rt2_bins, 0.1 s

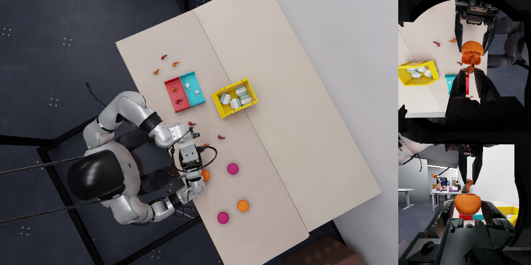R 258 -26 149, 17 95 25, 98 -18 3, 49. L 267 6 197, 3 -7 -100, -100 7 -3, 16. Camera 290 -60 1077, 3 8 -100, 92 -40 0

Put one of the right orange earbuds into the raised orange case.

0 128 128 128 128 128 128 236 128 127 126 128 128 128 225
